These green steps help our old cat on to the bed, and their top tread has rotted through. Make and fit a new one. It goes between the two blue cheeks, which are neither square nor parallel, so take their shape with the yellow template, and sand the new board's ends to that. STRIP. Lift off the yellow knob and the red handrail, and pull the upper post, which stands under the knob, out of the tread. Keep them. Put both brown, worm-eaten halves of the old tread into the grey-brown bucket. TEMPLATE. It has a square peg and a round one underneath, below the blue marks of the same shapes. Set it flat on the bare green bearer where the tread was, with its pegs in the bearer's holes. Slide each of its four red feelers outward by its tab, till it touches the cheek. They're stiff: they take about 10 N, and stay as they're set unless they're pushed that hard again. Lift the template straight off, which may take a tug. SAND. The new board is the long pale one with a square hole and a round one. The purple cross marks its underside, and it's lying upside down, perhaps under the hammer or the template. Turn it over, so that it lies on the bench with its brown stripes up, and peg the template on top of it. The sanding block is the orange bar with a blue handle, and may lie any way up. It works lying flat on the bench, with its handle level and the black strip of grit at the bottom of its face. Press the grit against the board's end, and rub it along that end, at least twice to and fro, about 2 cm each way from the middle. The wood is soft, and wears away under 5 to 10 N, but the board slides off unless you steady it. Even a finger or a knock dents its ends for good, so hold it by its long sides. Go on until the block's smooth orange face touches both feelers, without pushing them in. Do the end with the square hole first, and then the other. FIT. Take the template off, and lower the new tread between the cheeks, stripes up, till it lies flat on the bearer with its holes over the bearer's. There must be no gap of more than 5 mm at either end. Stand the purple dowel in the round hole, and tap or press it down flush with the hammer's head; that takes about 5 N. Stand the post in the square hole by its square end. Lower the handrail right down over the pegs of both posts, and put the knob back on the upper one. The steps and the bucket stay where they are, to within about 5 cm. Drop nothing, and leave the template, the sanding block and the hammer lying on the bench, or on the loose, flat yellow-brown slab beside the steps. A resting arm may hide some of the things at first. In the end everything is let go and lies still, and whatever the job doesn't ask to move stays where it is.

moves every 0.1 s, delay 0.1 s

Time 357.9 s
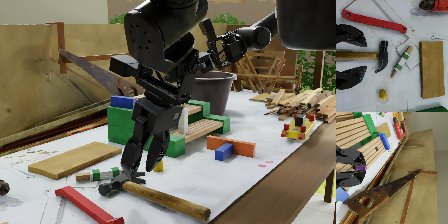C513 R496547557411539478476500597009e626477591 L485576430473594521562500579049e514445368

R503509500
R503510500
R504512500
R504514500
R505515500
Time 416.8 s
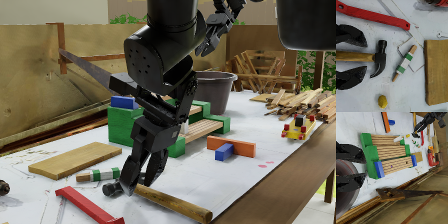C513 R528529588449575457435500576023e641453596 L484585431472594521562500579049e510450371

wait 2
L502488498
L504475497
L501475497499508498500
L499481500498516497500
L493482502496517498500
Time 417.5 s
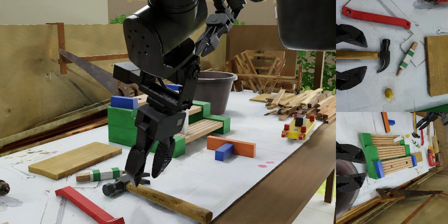C513 R528529588449575457435500576023e641453596 L488578429478595522568499573050e512445370

L494482504496517498500
L492482507497518498500
L492483507496518498500
L490484510496518499500
L491485512496518499500
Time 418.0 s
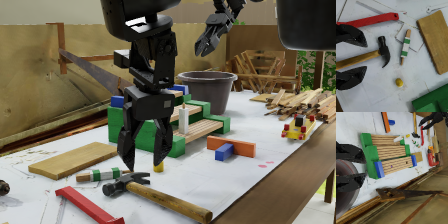C513 R528529588449575457435500576023e641453596 L487570430492598518590499544050e511443370

L491486513496518499500
L490487515496518500500
L489489516496518500500
L490490516495518500500
L490491517495518501500
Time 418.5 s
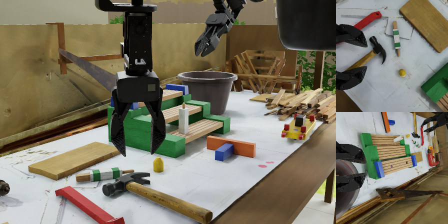C513 R528529588449575457435500576023e641453596 L484566433499600509599499515050e507448374

L491492518496518500500
L491494517496518500500
L491496517495518501500
L493499516495518501500
L495500515495518501500
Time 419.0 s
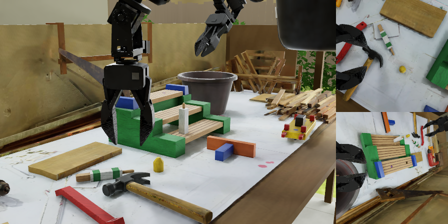C513 R528529588449575457435500576023e641453596 L479563440500600499598500482050e502457380

L495502513495518501500
L494503514495518502500
L493505511495518502500
L493506510495518502500
L492507509495517503500
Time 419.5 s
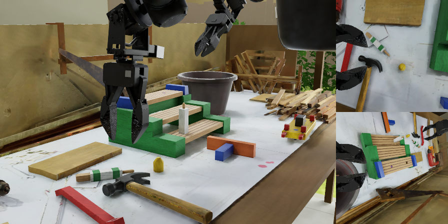C513 R528529588449575457435500576023e641453596 L475564447494599490587500450050e499464385

L492508509495518503500
L492510508495518503500
L492510507495518504500
L493511505496518504500
L493512504496517504500
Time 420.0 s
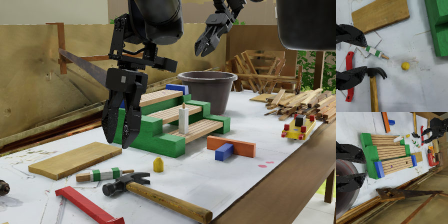C513 R528529588449575457435500576023e641453596 L471568451483598486566500424050e497467389

L493512502496516504500
L496511502497514504500
L496509500498511503500
L498505500499506501500
L497504499499505502500
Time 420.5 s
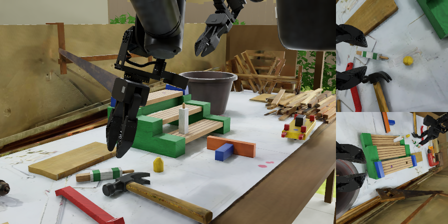C513 R528529588449575457435500576023e641453596 L469573453474596486545499411050e496468390

L496505501499507503500
L497507499499508503500
L497507499499509503500
L499505498499506501500
L499503498
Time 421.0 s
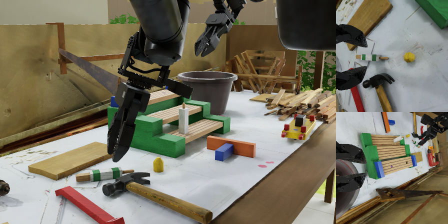C513 R528529588449575457435500576023e641453596 L468576453468594489533500406050e497468390

hold
hold
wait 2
L498508499500500500491
L497514499500500500491
L498515498499500500493
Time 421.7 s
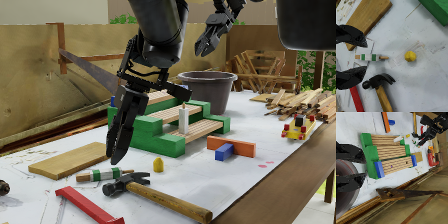C513 R528529588449575457435500576023e641453596 L467578453467594489532501405046e497469391

L499511498
L499509499
L499509499
L499508499
L499508499
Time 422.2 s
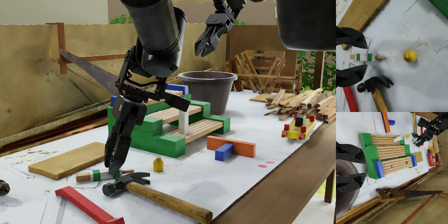C513 R528529588449575457435500576023e641453596 L466583453467594489532500405042e496471393

L500508499
L500508499
L500505499
L500502499
hold
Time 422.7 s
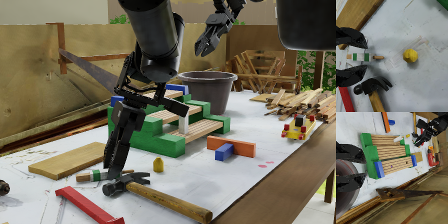C513 R528529588449575457435500576023e641453596 L465586452467594489532500405042e496472394

hold
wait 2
L500500500500500500466
L500500500500500500466
L500500500500500500474
L500500500500500500488
